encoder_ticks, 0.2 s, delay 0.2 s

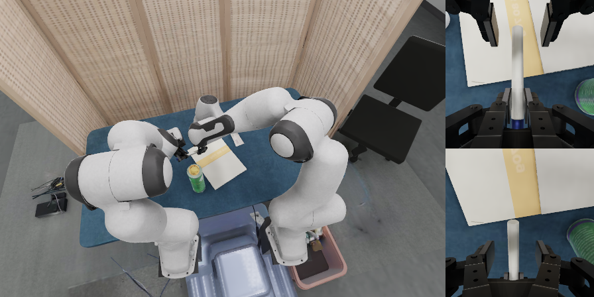R joints -1 16 40 -130 8 147 57, 409 131 145, -9 25 -96, -95 -33 0, 44. L joints -8 -9 6 -160 -50 151 69, 388 200 128, 13 -39 -91, -95 -32 0, 13. Camera -186 43 1126, 51 -3 -86, -9 -100 -2
2042,2231,2504,570,2138,3720,2700,44,1960,1951,2121,226,1477,3766,2836,13

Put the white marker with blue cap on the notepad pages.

2057,2256,2490,572,2120,3743,2711,44,1959,1951,2122,225,1477,3766,2836,0
